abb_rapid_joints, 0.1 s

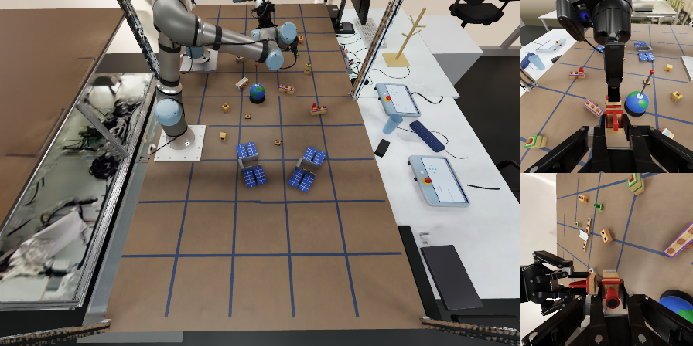R joints 105 -71 95 -113 -46 -2, 502 83 236, -18 68 -71, 19 -69 -70, 31. L joints -78 -86 -122 -58 45 86, 487 142 251, 19 -69 -70, -97 -26 -1, 30. Camera 434 -1131 991, -1 49 -87, 100 -1 -1
T_ROB_R: MoveAbsJ [104.9,-70.6,95.0,-113.4,-46.0,-1.7], vmax, fine, tool0;
T_ROB_R: g_MoveTo 31.1;
T_ROB_L: MoveAbsJ [-78.4,-86.4,-122.1,-58.1,45.5,85.7], vmax, fine, tool0;
T_ROB_L: g_MoveTo 30.4;

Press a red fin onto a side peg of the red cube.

T_ROB_R: g_MoveTo 0.3;
T_ROB_L: MoveAbsJ [-78.6,-86.7,-122.3,-57.4,45.6,85.3], vmax, fine, tool0;
T_ROB_L: g_MoveTo 0.0;
